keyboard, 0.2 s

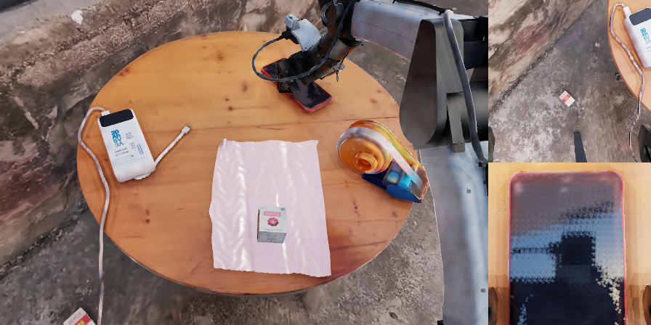R 144 507 603, -28 88 38, 81 1 58, 97. L -403 211 228, -3 88 47, 100 0 7, 98. Camera 529, 4 81 59, 100 -5 0

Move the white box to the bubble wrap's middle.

R> a3 r14 s20 k1 q2
